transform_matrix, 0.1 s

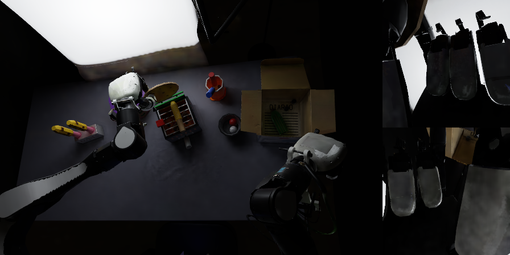R 343 -417 222, 13 13 -98, -71 70 0, 45, tips 39 106 69, 43 37 75, 22 73 5, 37 71 -9, 48 71 -25. L 577 21 204, 47 -62 -63, 86 50 14, 3, tips 44 -85 66, 44 -54 69, 22 -72 11, 34 -72 -3, 47 -70 -18. Camera 312 -245 867, 22 19 -96, 0 -98 -20
right matrix: -0.689 -0.714 0.126 0.343 -0.701 0.701 0.135 -0.417 -0.184 0.005 -0.983 0.222; gripper: 0.045; thumb: 0.039 0.106 0.069; index: 0.043 0.037 0.075; middle: 0.022 0.073 0.005; ring: 0.037 0.071 -0.009; little: 0.048 0.071 -0.025
left matrix: -0.223 0.856 0.466 0.577 0.606 0.496 -0.622 0.021 -0.763 0.144 -0.630 0.204; gripper: 0.003; thumb: 0.044 -0.085 0.066; index: 0.044 -0.054 0.069; middle: 0.022 -0.072 0.011; ring: 0.034 -0.072 -0.003; little: 0.047 -0.070 -0.018

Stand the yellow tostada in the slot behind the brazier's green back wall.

right matrix: -0.689 -0.714 0.125 0.343 -0.701 0.700 0.134 -0.417 -0.183 0.005 -0.983 0.222; gripper: 0.050; index: 0.043 0.038 0.074
left matrix: -0.224 0.885 0.408 0.579 0.605 0.455 -0.653 0.016 -0.764 0.101 -0.638 0.201; gripper: 0.000
